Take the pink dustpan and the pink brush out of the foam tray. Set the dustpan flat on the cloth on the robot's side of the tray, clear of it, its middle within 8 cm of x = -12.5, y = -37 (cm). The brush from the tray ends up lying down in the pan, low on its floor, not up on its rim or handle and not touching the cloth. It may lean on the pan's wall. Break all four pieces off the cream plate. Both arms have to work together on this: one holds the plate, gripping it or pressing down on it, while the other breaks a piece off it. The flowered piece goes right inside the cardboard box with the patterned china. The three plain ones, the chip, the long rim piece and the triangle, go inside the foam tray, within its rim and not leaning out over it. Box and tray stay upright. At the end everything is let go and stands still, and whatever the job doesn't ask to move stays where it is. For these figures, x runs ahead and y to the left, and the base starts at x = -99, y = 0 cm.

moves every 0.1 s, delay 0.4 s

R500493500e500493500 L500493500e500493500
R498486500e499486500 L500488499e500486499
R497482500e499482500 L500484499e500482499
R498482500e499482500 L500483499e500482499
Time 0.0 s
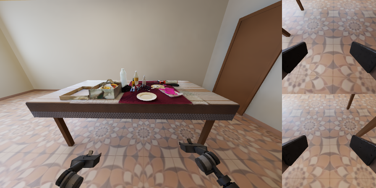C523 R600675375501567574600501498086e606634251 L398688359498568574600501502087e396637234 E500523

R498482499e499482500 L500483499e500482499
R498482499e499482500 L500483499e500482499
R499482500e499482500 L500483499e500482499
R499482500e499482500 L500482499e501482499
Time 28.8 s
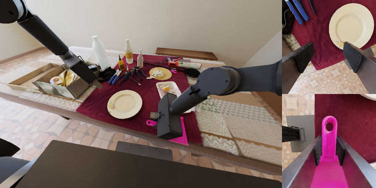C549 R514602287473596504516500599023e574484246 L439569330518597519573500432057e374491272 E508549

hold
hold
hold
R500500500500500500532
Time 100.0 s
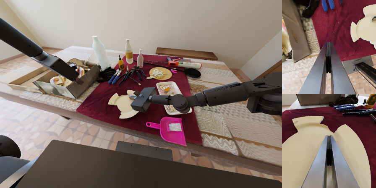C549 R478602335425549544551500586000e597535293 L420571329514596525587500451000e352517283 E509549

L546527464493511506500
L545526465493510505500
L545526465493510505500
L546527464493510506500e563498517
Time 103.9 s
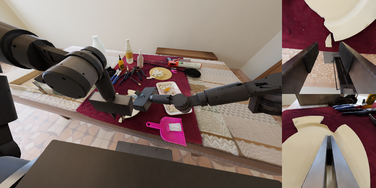C549 R479603335425549544551500586000e598535293 L468597296499600500599501484040e405499294 E509549

R530474522 L498514494500504499494
R544471526 L499512499
R555473519 L500511500
R560477509 L500511500
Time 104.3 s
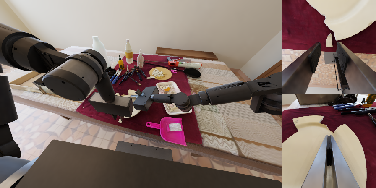C549 R482601338426551544551501586000e603533292 L467600294499600501598501480026e405500295 E509549

R562480503 L500508500
R564481499 L500506500
R563481493500500500540 L501503500
R561480489500501500540
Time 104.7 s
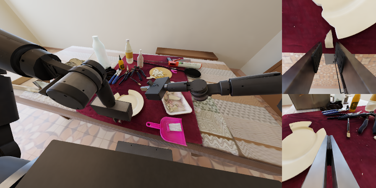C549 R504590346426551544551501586000e619526285 L467604294500600501598500479025e406501296 E509549

R556481483492504490537 L500500500500500500475
R552483479484507479516 L500500500500500500475e499505505
R550477473484508475505 L500500500500500500486e499505505
R548480467483508474500 L500501499499500500486
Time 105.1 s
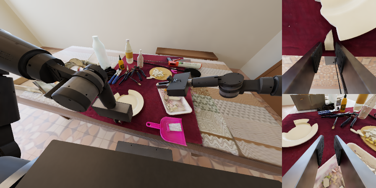C549 R530581343426550544552501586040e634516270 L467606294500600501598500479025e406501297 E509549

R546481465482507474500e441455464 L500500500499500500486
R546481465482507475500e444470475
R526488479490505486500
R505497495498501497500
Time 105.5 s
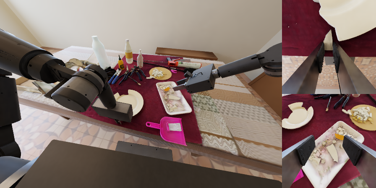C549 R557578331453582534563503578056e628496251 L472610293500600500598500478016e411506298 E509549

hold
hold
hold
L499499498
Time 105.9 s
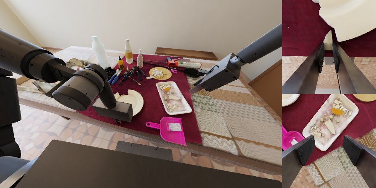C549 R569573322475594523568500573056e613486243 L472610294500600500598500478016e410506298 E509549

L498498496
L500480498
L502462500
L515468506503510498490
L527479512506521495490
L536487516508527493490
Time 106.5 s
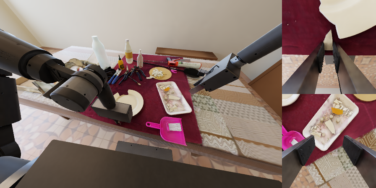C549 R569573322475594523568500573056e613486243 L472608293500600500598500478016e410506298 E509549

L541492519508529493490
L544494520508529492490
L544494519508529492490
L544495519509530492490
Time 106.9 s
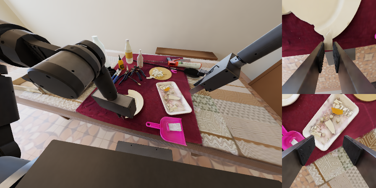C549 R569573322475594523568501573056e613486243 L482596297507600507588497453015e411505297 E509549

L543497518508530492490
L546498520507525492490
L550499522506521492490
L555502523505514490490
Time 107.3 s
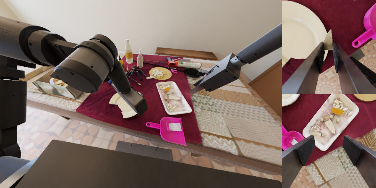C549 R569573322475594523568501573056e613486243 L501593306523597512557497418015e417511301 E509549

L560505524503508489490
L559507524502507490490
L556509523502507490490
L537523515501504493490e522522500
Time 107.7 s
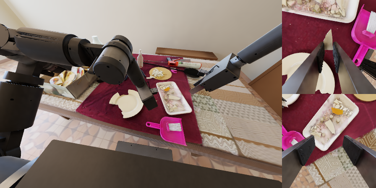C549 R569573322475594523568501573056e613486243 L523592316540591512528500404015e425521305 E509549

L520536506500501497490e513519501
L508527502
L502515500
L500506500
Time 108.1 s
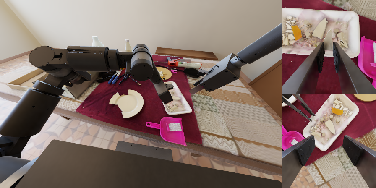C549 R569573322475594523568501573056e613486243 L544597325553584511519500402015e436531307 E509549

hold
hold
hold
L500499500500500500514
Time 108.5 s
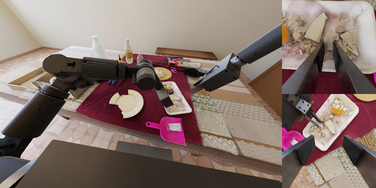C549 R569573322475594523568501573056e613486243 L546606325553584510518500402015e439535307 E509549

L500500500500500500510
hold
hold
hold
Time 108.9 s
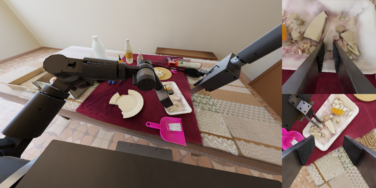C549 R569573322475594523568501573056e613486243 L546606325553584510518500402022e439535307 E509549

hold
hold
L493479499
L485458498
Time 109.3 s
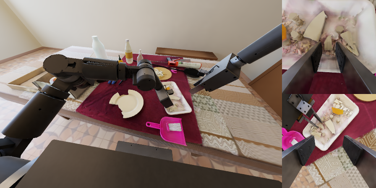C549 R569573322475594523568501573056e613486243 L546605325553584510518500402026e438534307 E509549

L478454497501500499531
L473460496501500500531
L469462496500500500510
L467464495
L480479497
L494494500
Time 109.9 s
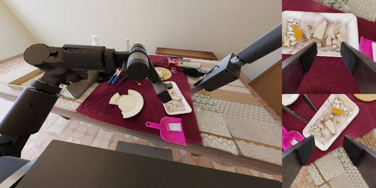C549 R569573322475594523568501573056e613486243 L539591324553584510518501402051e431527307 E509549

hold
hold
hold
hold
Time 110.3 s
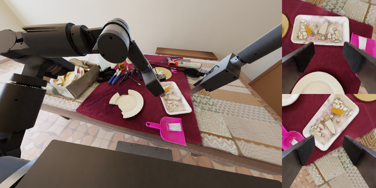C549 R569573322475594523568501573056e613486243 L529579322554584511519500402056e421521307 E509549

hold
hold
hold
hold
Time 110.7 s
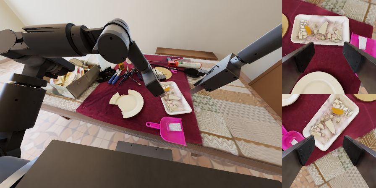C549 R569573322475594523568501573056e613486243 L529579322554584510519500402056e421521307 E509549

hold
hold
hold
hold
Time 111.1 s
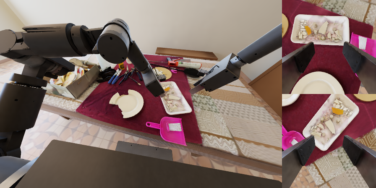C549 R569573322475594523568501573056e613486243 L529579322554584510519500402056e421521307 E509549

hold
hold
hold
hold
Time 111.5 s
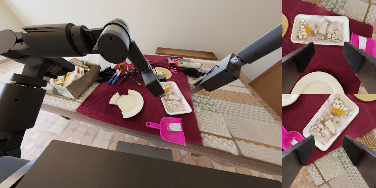C549 R569573322475594523568501573056e613486243 L529579322554584510519500402056e421521307 E509549

done
